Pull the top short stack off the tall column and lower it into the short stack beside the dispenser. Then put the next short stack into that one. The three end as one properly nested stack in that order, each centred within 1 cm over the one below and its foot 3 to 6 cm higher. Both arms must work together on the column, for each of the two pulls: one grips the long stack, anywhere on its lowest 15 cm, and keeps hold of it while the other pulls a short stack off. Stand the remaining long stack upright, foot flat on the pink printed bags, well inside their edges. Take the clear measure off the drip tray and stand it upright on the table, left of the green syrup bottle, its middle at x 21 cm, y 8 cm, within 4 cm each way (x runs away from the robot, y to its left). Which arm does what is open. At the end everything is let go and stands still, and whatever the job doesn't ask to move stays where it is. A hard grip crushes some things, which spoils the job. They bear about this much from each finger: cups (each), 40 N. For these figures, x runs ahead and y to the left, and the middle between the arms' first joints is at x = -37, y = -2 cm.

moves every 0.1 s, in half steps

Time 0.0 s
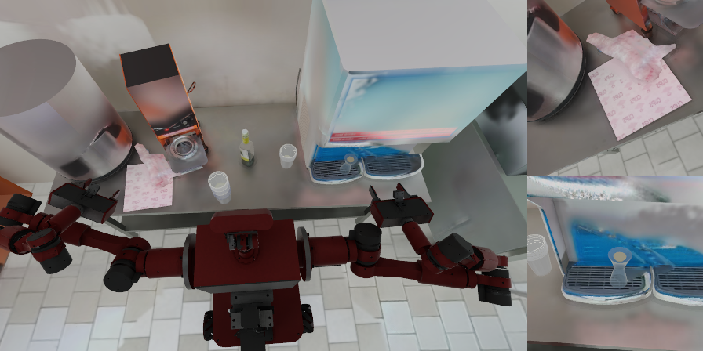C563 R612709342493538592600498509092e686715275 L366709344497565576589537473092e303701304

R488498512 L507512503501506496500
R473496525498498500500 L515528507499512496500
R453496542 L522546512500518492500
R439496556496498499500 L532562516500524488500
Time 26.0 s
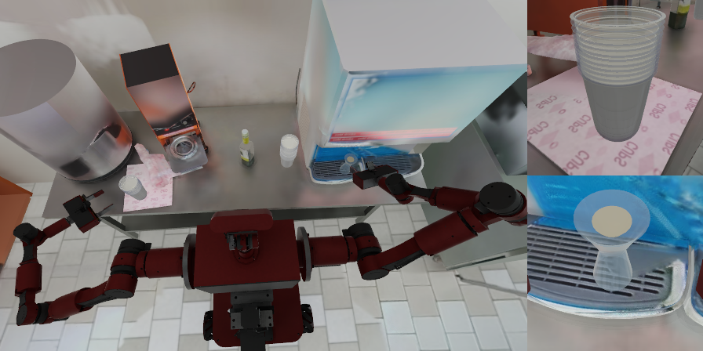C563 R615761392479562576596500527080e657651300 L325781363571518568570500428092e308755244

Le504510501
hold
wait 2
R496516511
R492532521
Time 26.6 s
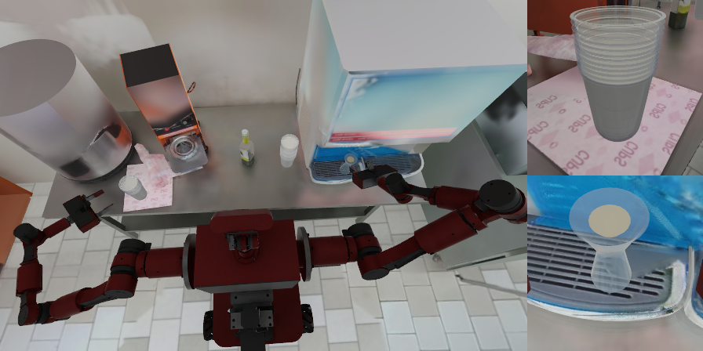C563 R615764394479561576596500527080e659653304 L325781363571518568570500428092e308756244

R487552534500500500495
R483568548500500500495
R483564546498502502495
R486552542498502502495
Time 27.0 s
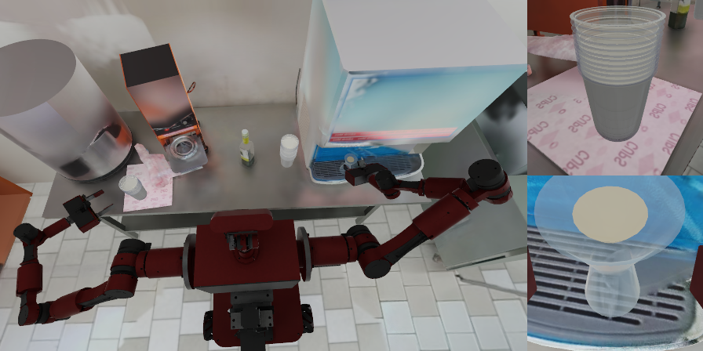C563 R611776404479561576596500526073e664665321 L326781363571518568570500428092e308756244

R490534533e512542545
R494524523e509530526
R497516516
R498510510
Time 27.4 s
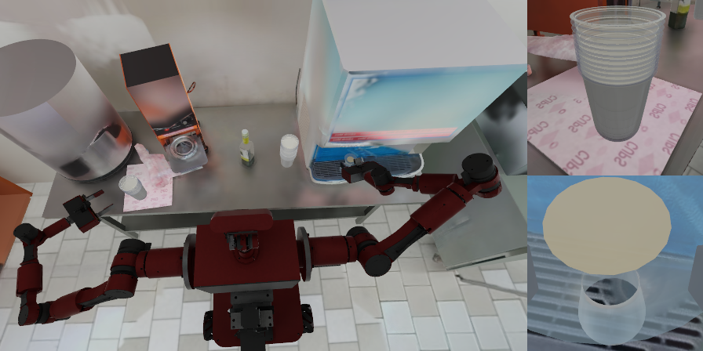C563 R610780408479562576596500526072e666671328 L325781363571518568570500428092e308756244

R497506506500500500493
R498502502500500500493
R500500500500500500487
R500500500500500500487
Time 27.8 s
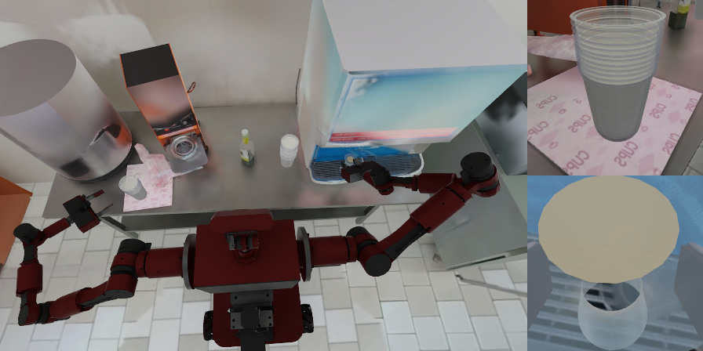C563 R610781409479562576596500526057e666671328 L325781363571518568570500428092e308756244

R500500500500500500487
R500500500500500500487
R500498500500500500487
R502500500500500500487
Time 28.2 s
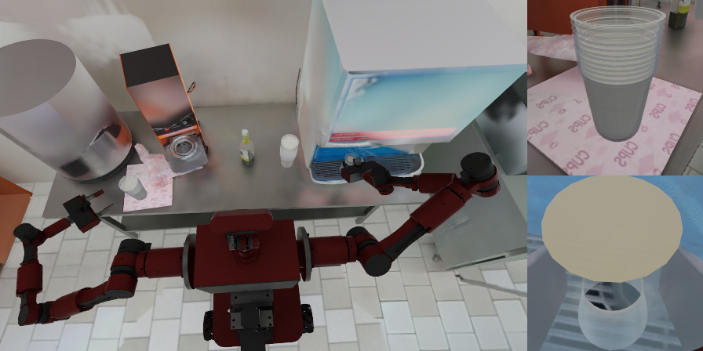C563 R610780409479561576596500526044e666671328 L325781363571518568570500428092e308756244

R500500500500500500487
R500500500500500500493
R500500500500500500493
R500500500500500500493
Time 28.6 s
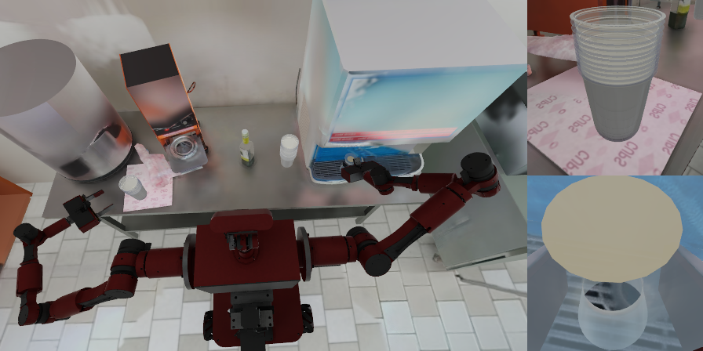C563 R610780409479561576596500526044e665671328 L326781363571518568570500428092e308756244

hold
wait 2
R494482499
R490464498
R459464492
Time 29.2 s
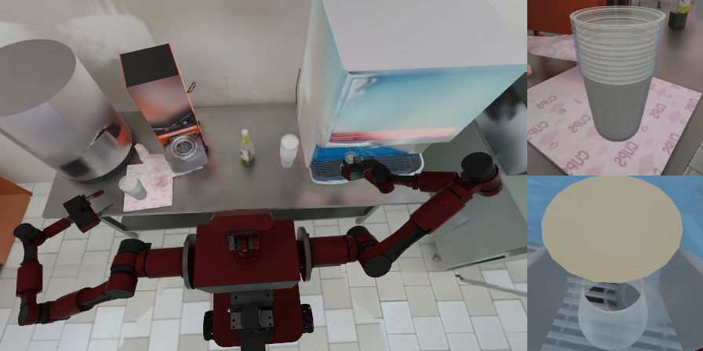C563 R608776409479561576597500526044e662667328 L326781363571518568570500428092e308756244

R430472485
R416484480
R411492477
R402496478e450516580
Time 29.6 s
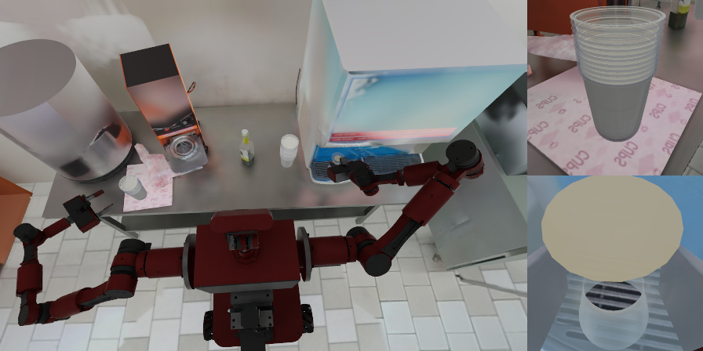C563 R589772405480561577597500526043e651664341 L326781363571518568570500428092e308756244

R399500477e438524592
R391504475500496500490
R382504476
R378506475
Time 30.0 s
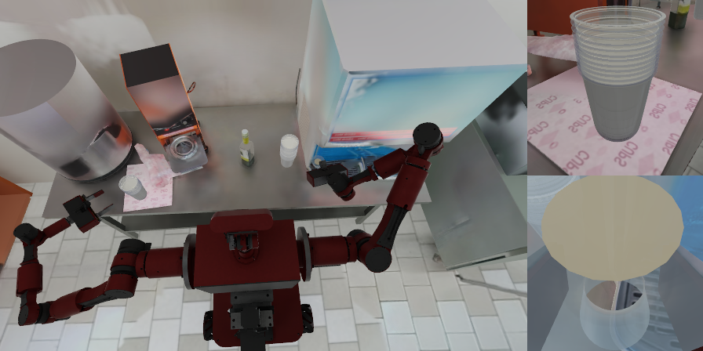C563 R565772400479561577596500527043e630669361 L326781363571518568570500428092e308756244

R372508476498496500490
R370508476
R372508476500496500490
R371510484
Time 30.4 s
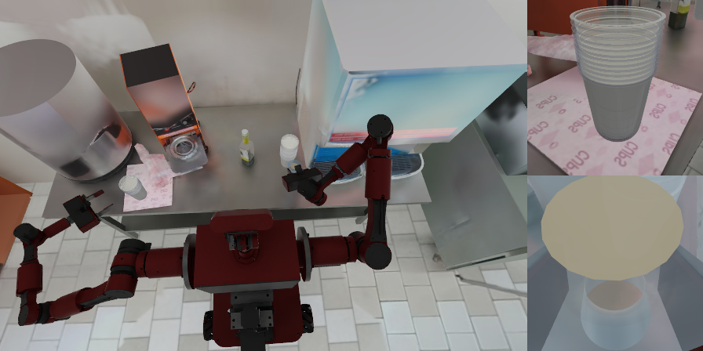C563 R537773395477561576596500529043e598673374 L326781363571518568570500428092e308756244

R374510491500496498490
R374512501e396532513
R374514511e409536509
R376518522498498502490
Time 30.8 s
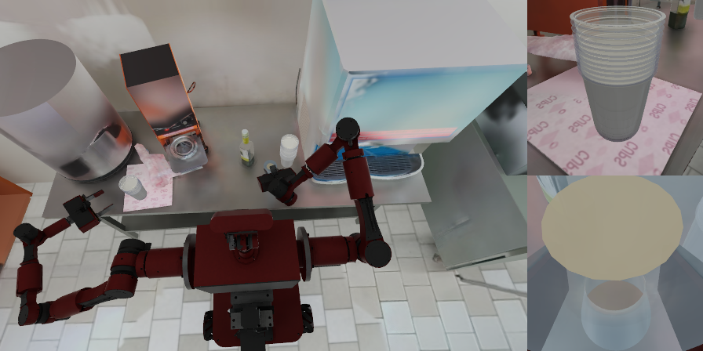C563 R510776397476561575595500531043e575680377 L326781363571518568570500428092e308756244

R378520530
R382522541
R385524548
R388524552
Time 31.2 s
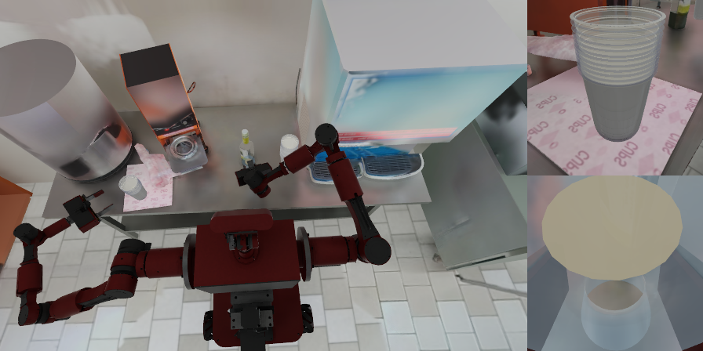C563 R484780407475561575595500531043e561689377 L326781363571518568570500428092e308756244

R388526554
R392530557
R394532557
R423544553
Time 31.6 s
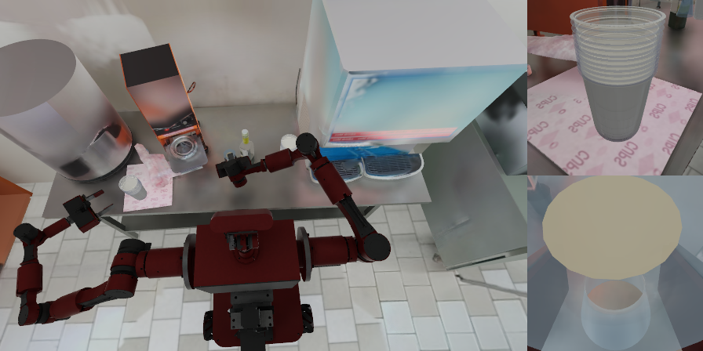C563 R462787420475561575595500531043e547701376 L326781363571518568570500428092e308756244

R452560548
R476556532
R491548517
R497536506
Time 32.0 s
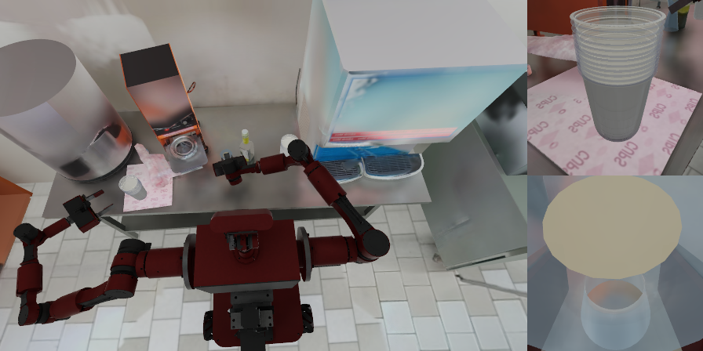C563 R457798426475562575595500531043e543712375 L326781363571518568570500428092e308756244

R500526502
R500516502
R500512500e493500497
R500506500e493496497
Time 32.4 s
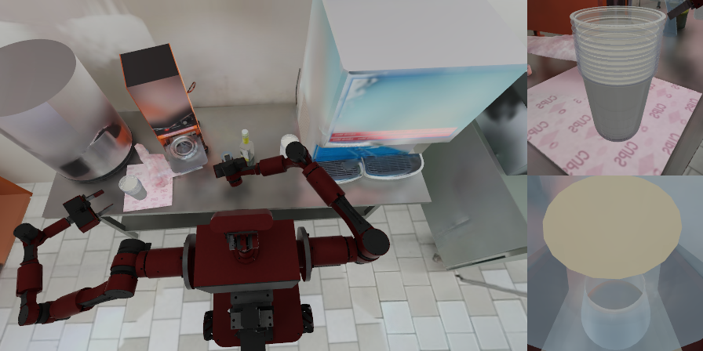C563 R457802426475562575595500531043e542714375 L326781363571518568570500428092e308756244

hold
hold
hold
R500500500500500500534
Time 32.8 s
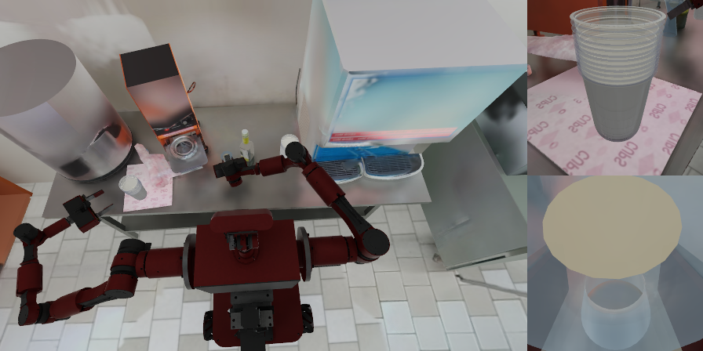C563 R457802426475562575595500531053e542714375 L326781363571518568570500428092e308756244

R500500500500500500534
R500500500500500500513
hold
hold
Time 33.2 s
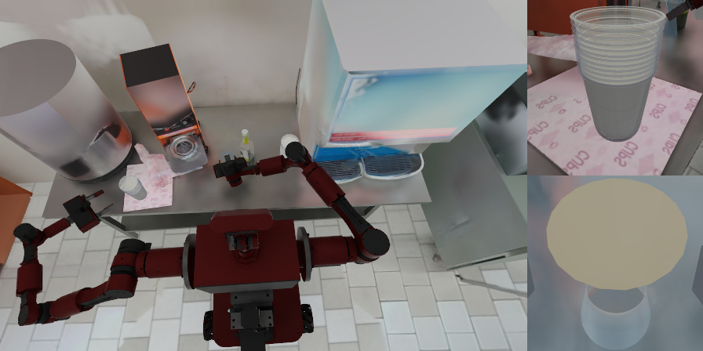C563 R457802426475562575595500531076e542713375 L326781363571518568570500428092e308756244

hold
R504490489
R508480477
R514466460
R518454446
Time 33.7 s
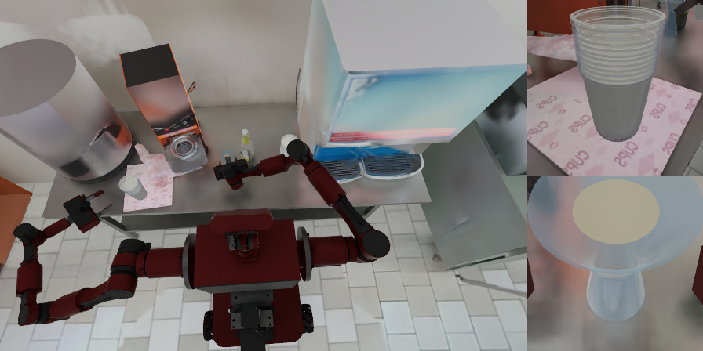C563 R459796420475562575595500531076e543708375 L326781363571518568570500428092e308756244

R519450442
R521450443
R517458452
R513466464
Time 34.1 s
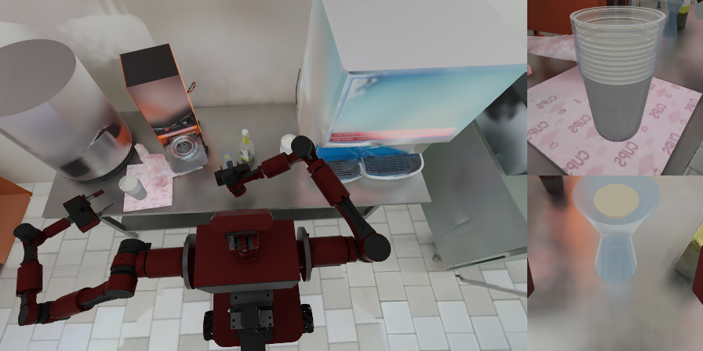C563 R463787408475562575595500531076e544698373 L326781363571518568570500428092e308756244

R509478475
R505484483
R504492491
hold
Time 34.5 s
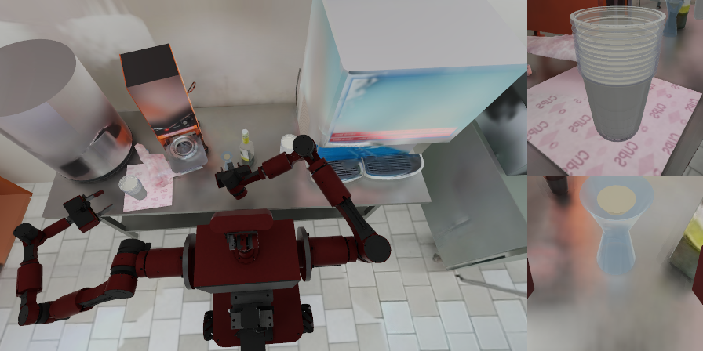C563 R464784405475562575595500532076e544695372 L326781363571518568570500428092e308756244

hold
hold
hold
hold
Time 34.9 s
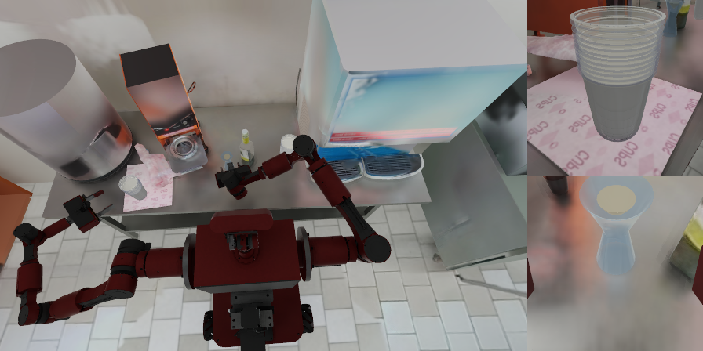C563 R464784405475562575595500531076e544695372 L326781363571518568570500428092e308756244

hold
hold
hold
hold
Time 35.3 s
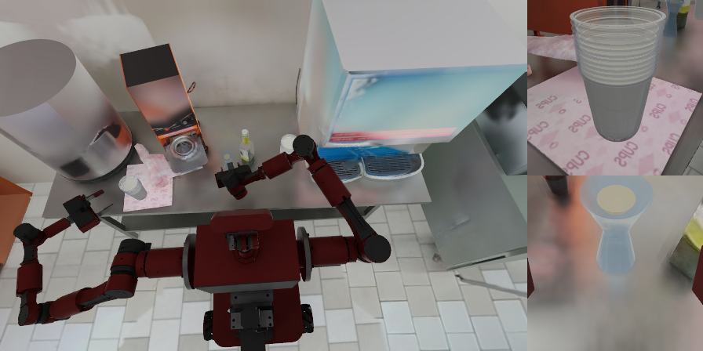C563 R464784405475562575595500531076e544695372 L326781363571518568570500428092e308756244

hold
hold
hold
hold
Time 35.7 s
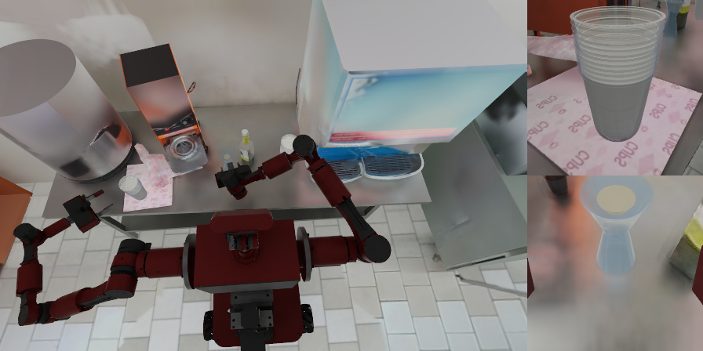C563 R464784405475562575595500531076e544695372 L326781363571518568570500428092e308756244

done
